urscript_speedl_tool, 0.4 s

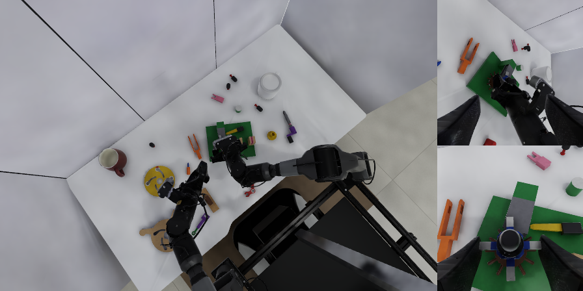R 18 946 199, -29 71 64, 91 0 41, 64. L -69 793 72, 18 59 79, 47 -76 45, 73. Camera 1022, 0 98 20, 100 0 0

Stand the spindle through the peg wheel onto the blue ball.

speedl(in_tool([0.002, -0.002, -0.002, 0.03, 0.02, 0.01]), a=5) # right
rq_move(44) # right
speedl(in_tool([0.000, 0.000, 0.000, 0.00, 0.00, 0.00]), a=5) # left
rq_move(71) # left
